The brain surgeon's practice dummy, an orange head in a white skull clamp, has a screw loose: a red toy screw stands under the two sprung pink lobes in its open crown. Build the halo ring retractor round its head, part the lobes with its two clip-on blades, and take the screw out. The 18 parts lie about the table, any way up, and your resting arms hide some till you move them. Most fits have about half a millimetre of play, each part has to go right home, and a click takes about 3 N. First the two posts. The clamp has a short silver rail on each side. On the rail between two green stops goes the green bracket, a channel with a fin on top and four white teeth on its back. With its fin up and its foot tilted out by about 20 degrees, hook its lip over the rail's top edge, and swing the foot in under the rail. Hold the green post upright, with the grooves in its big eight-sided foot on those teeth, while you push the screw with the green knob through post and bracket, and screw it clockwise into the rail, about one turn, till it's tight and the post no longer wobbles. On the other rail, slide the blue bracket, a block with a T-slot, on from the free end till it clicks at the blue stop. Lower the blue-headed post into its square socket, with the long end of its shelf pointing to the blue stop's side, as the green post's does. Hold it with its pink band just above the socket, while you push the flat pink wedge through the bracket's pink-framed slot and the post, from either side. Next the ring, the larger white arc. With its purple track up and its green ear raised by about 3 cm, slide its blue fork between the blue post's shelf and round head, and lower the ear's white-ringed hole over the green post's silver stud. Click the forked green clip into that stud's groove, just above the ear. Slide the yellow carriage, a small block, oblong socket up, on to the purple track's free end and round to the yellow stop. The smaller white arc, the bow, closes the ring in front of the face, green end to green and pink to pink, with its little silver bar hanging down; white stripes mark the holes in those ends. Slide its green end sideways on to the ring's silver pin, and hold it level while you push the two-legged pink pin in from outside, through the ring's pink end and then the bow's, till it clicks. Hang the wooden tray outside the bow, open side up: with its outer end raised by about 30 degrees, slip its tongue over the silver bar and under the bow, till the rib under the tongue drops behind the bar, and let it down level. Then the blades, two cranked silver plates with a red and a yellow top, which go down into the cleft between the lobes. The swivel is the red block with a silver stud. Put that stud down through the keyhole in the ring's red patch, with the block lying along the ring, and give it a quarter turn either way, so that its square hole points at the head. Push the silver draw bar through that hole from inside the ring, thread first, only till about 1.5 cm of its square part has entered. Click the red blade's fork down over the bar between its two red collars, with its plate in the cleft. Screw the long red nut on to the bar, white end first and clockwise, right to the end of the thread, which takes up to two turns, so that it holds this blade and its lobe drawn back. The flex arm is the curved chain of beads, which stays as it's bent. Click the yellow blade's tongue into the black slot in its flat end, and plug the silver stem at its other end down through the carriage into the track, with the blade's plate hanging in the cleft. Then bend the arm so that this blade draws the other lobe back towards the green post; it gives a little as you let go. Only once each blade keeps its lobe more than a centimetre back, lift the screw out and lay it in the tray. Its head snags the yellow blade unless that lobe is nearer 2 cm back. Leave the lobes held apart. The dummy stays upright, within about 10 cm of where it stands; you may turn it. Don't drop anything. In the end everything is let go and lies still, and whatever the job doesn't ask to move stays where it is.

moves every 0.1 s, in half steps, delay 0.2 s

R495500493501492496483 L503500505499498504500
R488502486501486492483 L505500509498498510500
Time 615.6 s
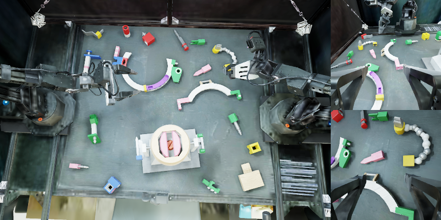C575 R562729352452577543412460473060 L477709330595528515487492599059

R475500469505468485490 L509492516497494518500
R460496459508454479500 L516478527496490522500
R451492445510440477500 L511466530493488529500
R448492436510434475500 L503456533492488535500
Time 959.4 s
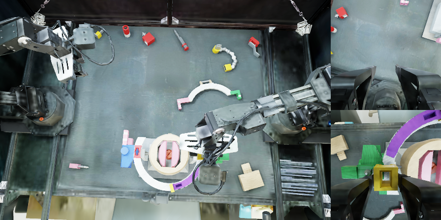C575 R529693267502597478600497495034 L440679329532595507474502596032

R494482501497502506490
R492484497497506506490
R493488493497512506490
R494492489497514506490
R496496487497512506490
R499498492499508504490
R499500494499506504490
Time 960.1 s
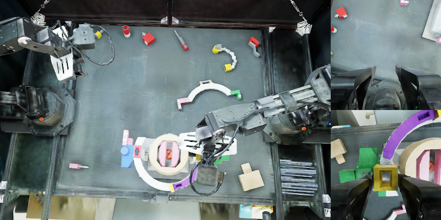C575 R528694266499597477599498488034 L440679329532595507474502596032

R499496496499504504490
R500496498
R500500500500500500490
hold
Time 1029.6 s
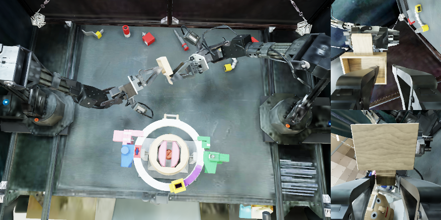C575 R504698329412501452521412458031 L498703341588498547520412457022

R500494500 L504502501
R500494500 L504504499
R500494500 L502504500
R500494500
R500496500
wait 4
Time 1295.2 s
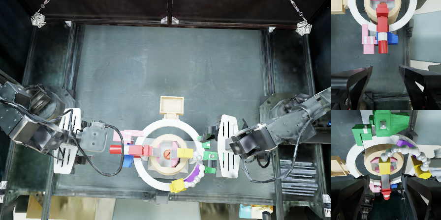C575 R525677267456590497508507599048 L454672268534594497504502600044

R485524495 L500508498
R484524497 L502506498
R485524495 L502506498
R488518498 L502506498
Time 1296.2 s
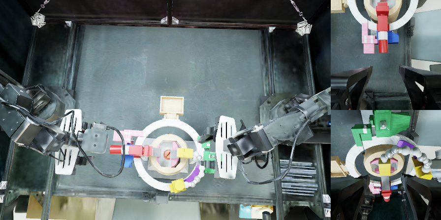C575 R524678267457590498508506599048 L453673268533594498504501600044

R496506499
R498504500
R498504498
R498504498
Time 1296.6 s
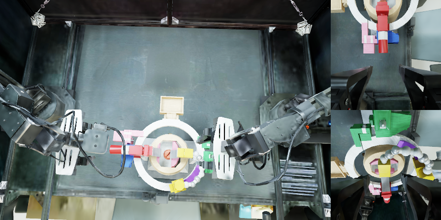C575 R523679267458591499509505599048 L454674268533594498504500600044

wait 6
R494510499
R488522500500498498500
R486534502
R485540504503496494500
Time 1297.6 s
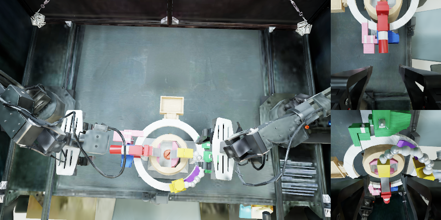C575 R522680266457590499508505599048 L454674268533594499504500600044

R493532505503496494500
R495530505
R495530505
R497528506
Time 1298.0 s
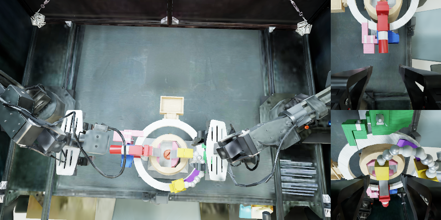C575 R519684266458591498507505600048 L454674268533594499504500600044

R499528506
R499526506
R499526506
R499524506
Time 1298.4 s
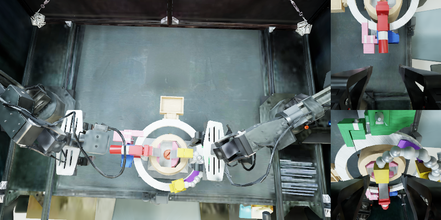C575 R518687265458591498507505600048 L454674268533594499504500600044

R499526506
R499526506
R501520506
R503516507
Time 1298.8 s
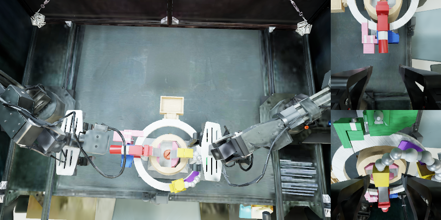C575 R517689265458591498507505600048 L454674268533594499504500600044

R505512505
R505514507
R505514507
R505512505
R505510507
R505510507
R505510507
R507510505
R505510507
R505508505
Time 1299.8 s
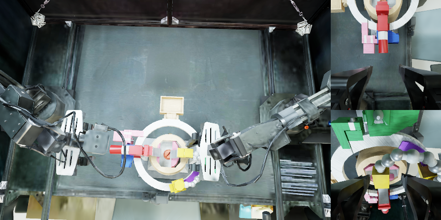C575 R517690266459591498507505600048 L454674268533594499504500600044

R505508505
R506508503
R504506503
R506508503
R504506503
R504506503
R504506503
R504506503
R504506503
R504506503
R504506503
R504504503
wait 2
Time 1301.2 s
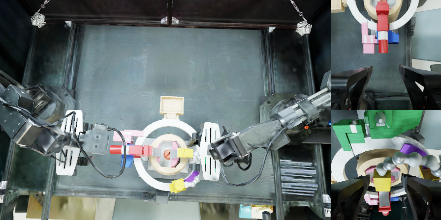C575 R517691266459591499507505600048 L454674268533594499504500600044

hold
R502500502500500498490
R501500504500500498490
R500500502500500500460
R498500502500500500461
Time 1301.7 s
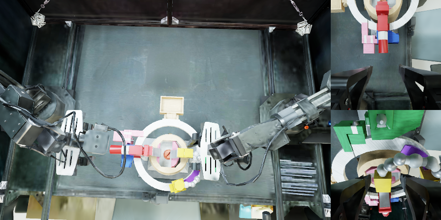C575 R517691266460592499507504600039 L454674268533594499504500600044

R501498496500500502475
R501500496500500500476
R501500496500500500476
R501498496
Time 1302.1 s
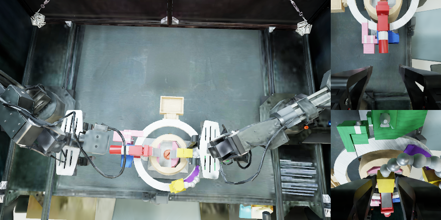C575 R517691267460592499507504600026 L454674268533594499504500600044

R501498496
R501498496
R501498496
R501498496
R501498496
R501498496
R501498496
R501498496
R501498496
R501498496
R501500496
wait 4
R507500497500506500490
R511500496500514500490
R511498496500512500490
R511498494498514500490
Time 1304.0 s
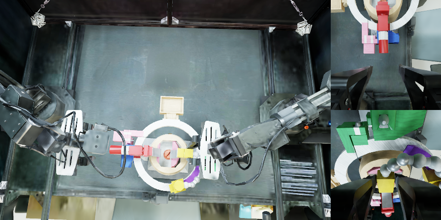C575 R518691267460592501511504599026 L454674268533594499504500600044

R514500492498516500490
R514500492500514502490
R514500492500514500490
R516500491500516500490
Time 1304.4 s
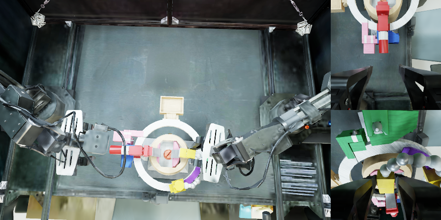C575 R519691267460592505519503598026 L454674268533594499504500600044

R514500490498512500490
R514498490498514500490
R514500488498516500490
R512498490500512500490
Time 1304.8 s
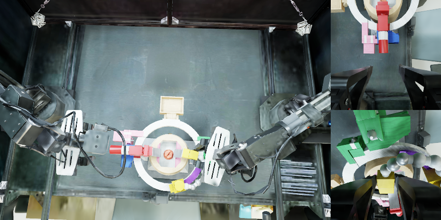C575 R521691266460591508528503596026 L454674268533594499504500600044

R507498493
R503498494
R503500494
R503498494
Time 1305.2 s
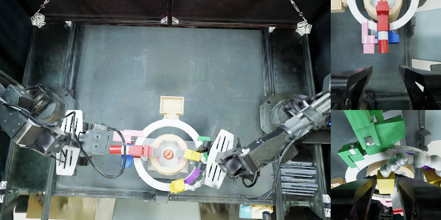C575 R523691265461591511534503594026 L454674268533594499504500600044

R503498494
R503500494
R503500494
R503500494
R503500494
R503500494
R503500496
R503500496
R501500496
R501500496
R501500496
R501500496
R501500496
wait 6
R505500497500504500490
R507500497500510500490
R509500495500512502490
R509498495500512502490
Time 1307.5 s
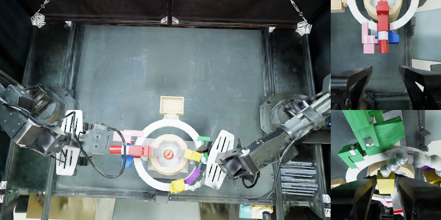C575 R523691265461592512536503593026 L454674268533594499504500600044

R509498495500512502490
R507498495500512500490
R507500497500508500490
R507500497500506500490
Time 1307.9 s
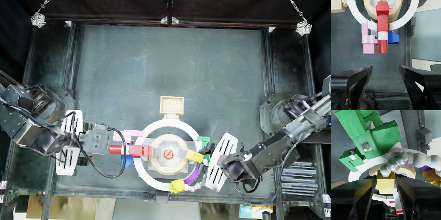C575 R525691264462591514542503591026 L454674268533594499504500600044

R505500497
R505500497
R504498499
R506500499
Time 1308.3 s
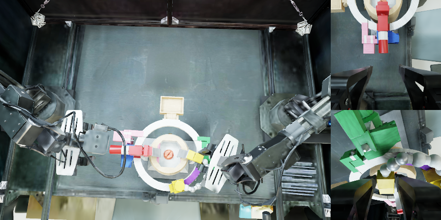C575 R525691264462591516543503590026 L454674268533594499504500600044

R504500499
R504500499
R502500500498500500490
R500500502498496500490
R497500504498492500490
R495498507498490500490
R495498507498492500521
R497500508500496502521
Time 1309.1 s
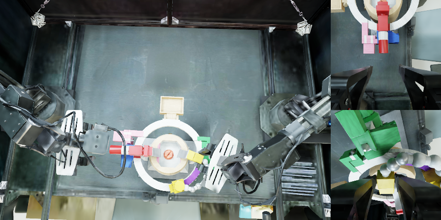C575 R525691264462591514541503591026 L454674268533594499504500600044

R497500508500500502517
R495498517
R494498523
R494498523
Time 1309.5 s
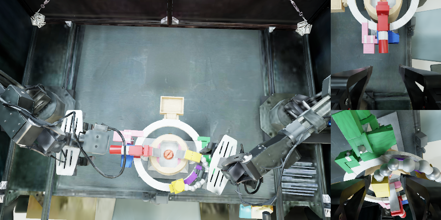C575 R525691262462592511537504593045 L454674268533594499504500600044

R494498523
R494498523
R494498523
R496498522
R497498520
R496498513
R496498510
R497498508
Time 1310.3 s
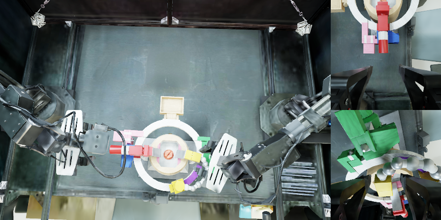C575 R525692263462592512538504592045 L454674268533594499504500600044

R499498508
R497498508
R499500508
R499498508
R497498508
R497498508
R497498508
R497498508
R497498508
R499498508
R499498506
R499498506
R497498506
R497498506
R499498506
R499498506
R497498506
R499498506
R499498506
R499498506
R499498506
R499498506
R497500504
R500500502
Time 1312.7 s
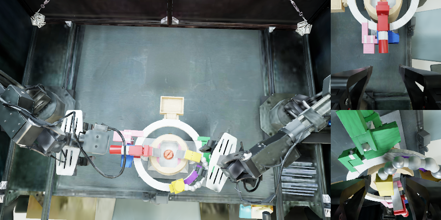C575 R524691263462592512538504592045 L454674268533594499504500600044

R500500502
hold
R502496500
R504490499
R515468496
R522446492
R541442495510488500500
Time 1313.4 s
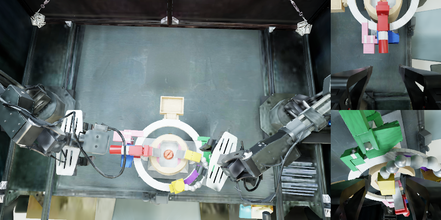C575 R525690265463592514539502592045 L454674268533594499504500600044

R561454498523478498500
R579478513541466495500
R588502529554458491500
R588516545563456490500
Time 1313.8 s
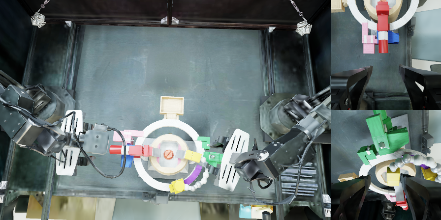C575 R534682266462590521530491595045 L454674268533594499504500600044

R581514550566456491500
R567520546568456493500
R557528536570456494500
R543542522570456496500
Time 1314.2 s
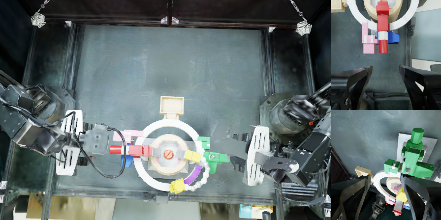C575 R548684275458580543503454589045 L454674268533594499504500600044

R533552508570456496500
R524560492569456498500
R517564483571454500500
R516560478573452502500
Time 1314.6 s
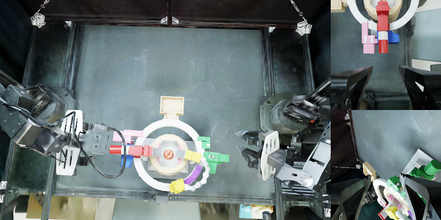C575 R555692277446561558482424562045 L454674268533594499504500600044

R516554478572450504500
R514548476570448506500
R515544474568446507500
R509542471565444509500
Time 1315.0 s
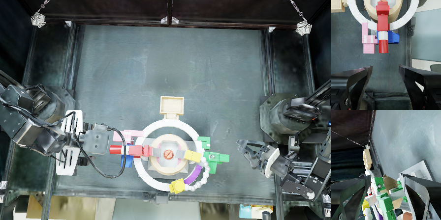C575 R558700274430539561473408527045 L454674268533594499504500600044

R503544468565442511500
R494548466565442511500
R488554465563442511500
R483564467562442506500
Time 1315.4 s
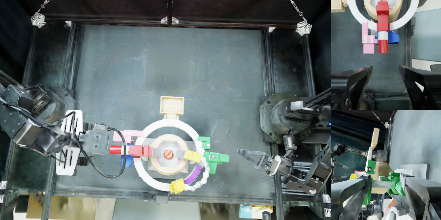C575 R559707270412514545476404484045 L454674268533594499504500600044

R485572469560440502500
R482558477545454498500
R476544488533468497500
R476524500518486499500
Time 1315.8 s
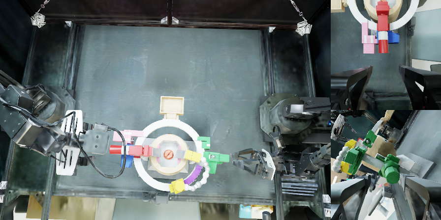C575 R556717264401501515491415448045 L454674268533594499504500600044

R481516507512494500500
R491510507508496499500
R497508508506498499500
R501508506506498499500
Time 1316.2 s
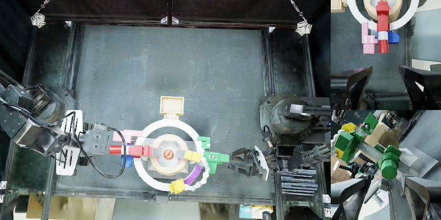C575 R552721263400501505496420440045 L454674268533594499504500600044

R501506508506500499500
R501506506
R503506507
R503506507
R503506507
R503506507
R503506507
R503506507
R501506506
R501506506
R503506507
R503506507
R503506505
R503506505
R503506507
R503506507
R503506507
R501504506
R501502504
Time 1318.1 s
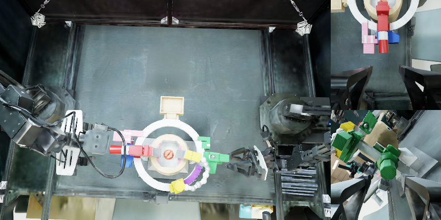C575 R552721263400501506495421439045 L454674268533594499504500600044

hold
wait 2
R495502503508498501500
R489502504512500500500
R487500504510500500500
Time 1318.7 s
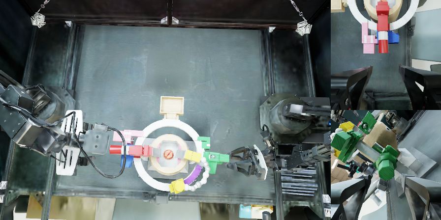C575 R552721264400501505496422438045 L454674268533594499504500600044

R485500504
R484500499
R486500502
R484500499
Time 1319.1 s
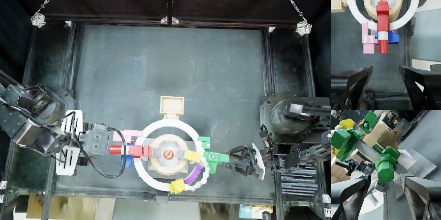C575 R550722264400501505496425434045 L454674268533594499504500600044

R482500499
R484500497
R484500497
R482500497
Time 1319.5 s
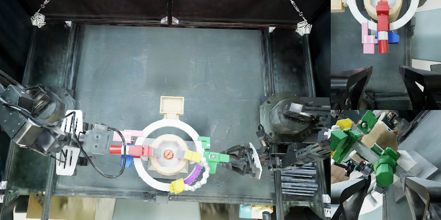C575 R547722265400501505496426433045 L454674268533594499504500600044

R483498495
R489498494
R493498493
R495498491
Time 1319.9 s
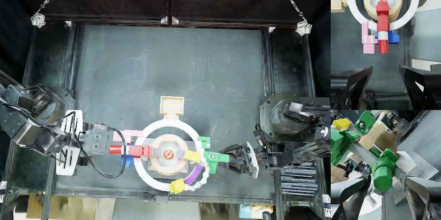C575 R545722266400501505495426433045 L454674268533594499504500600044

R497498491
R497498493
R497498493
R497498493
R497498493
R497498493
R497498493
R497498493
R497498493
R497498495
R499500496
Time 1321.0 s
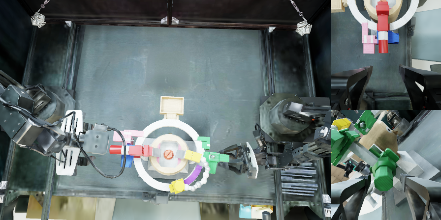C575 R545722265400501505496426433045 L454674268533594499504500600044

R498500498
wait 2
R498500500500500500493
R498500500500500500493
R498500500500500500460
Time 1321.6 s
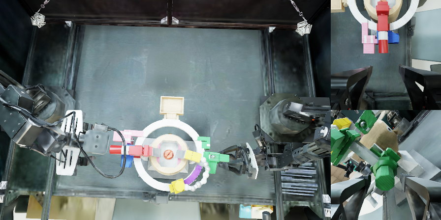C575 R545722265400501505496425434044 L454674268533594499504500600044

R500500500500500500462
R500500500500500500473
R500502500500502498473
R500502500500500498473
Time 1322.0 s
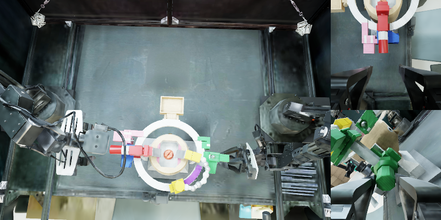C575 R545722265400501505496425434028 L454674268533594499504500600044

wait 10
R500500502484500501490
R502498502467500503490
R500500500500500500490
R500500500500500500490
hold
hold
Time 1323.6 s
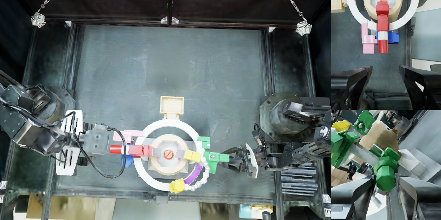C575 R545722265400501505496422438028 L454674268533594499504500600044

hold
R500500498496500501518
R500500500498500500518
R500500500498500500516
hold
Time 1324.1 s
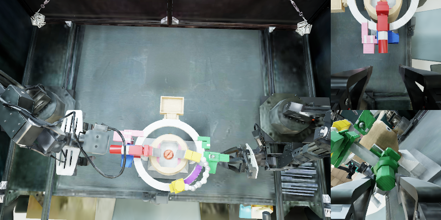C575 R545722264400501505496422437036 L454674268533594499504500600044

hold
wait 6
R504498501 L511494496
R510498500 L524488490502498502500
R521498497 L558478480501498508500
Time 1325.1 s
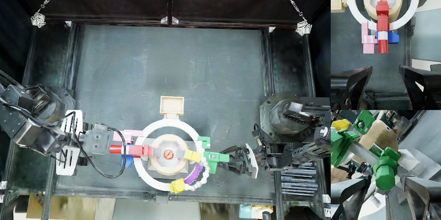C575 R545722265400501505496422438045 L454674267533594499504500600044

R531500495 L584470474502496513500
R558492492 L614474477502494514500
R578486495 L629480479501494516500
R570464494 L636500491501496516500
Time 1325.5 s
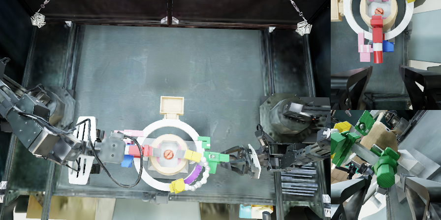C575 R549721264400501506495421439045 L467670262527596500504499600044

R551446499 L632516502501498516500
R528446505 L620538521499498516500
R515456505 L606556534496500511500
R508476501 L564536531495500505500
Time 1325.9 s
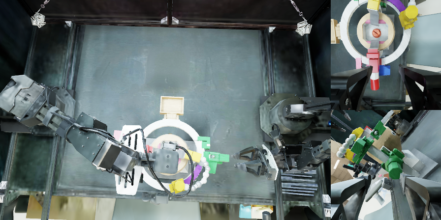C575 R558713263400501506496421439045 L490673259517599502504498600044

R506492501 L527508523
R504500499 L503488509
R505502497 L498484502
R505502497 L497488504
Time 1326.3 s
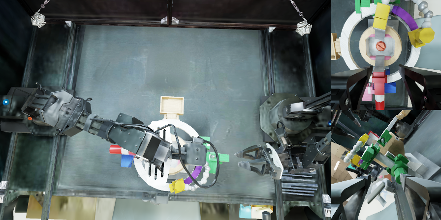C575 R559710264400501506496420440045 L499680263513599501503499600044

R505504497 L495486503
R505504497 L495486503
R505504497 L495486503
R505504497 L497486504
